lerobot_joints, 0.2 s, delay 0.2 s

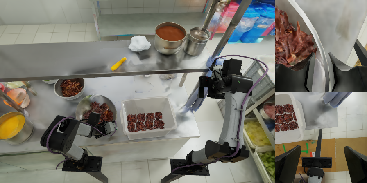R joints -10 85 111 -87 -6 -9, 277 -339 451, 51 1 -86, 0 -100 -2, 87. L joints -13 88 14 10 18 57, 213 226 66, 33 -39 -86, -92 -32 -21, 26. Camera -162 16 1117, 56 -1 -83, 2 -100 3
{"right_j1.pos": -10.2, "right_j2.pos": 84.6, "right_j3.pos": 111.5, "right_j4.pos": -86.6, "right_j5.pos": -6.0, "right_j6.pos": -8.8, "right_grip.pos": 100, "left_j1.pos": -13.2, "left_j2.pos": 88.2, "left_j3.pos": 14.1, "left_j4.pos": 9.6, "left_j5.pos": 17.6, "left_j6.pos": 56.9, "left_grip.pos": 30}

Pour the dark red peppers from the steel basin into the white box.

{"right_j1.pos": -10.2, "right_j2.pos": 84.6, "right_j3.pos": 111.5, "right_j4.pos": -86.6, "right_j5.pos": -6.0, "right_j6.pos": -8.8, "right_grip.pos": 100, "left_j1.pos": -13.4, "left_j2.pos": 87.9, "left_j3.pos": 13.8, "left_j4.pos": 9.5, "left_j5.pos": 17.5, "left_j6.pos": 56.6, "left_grip.pos": 0}
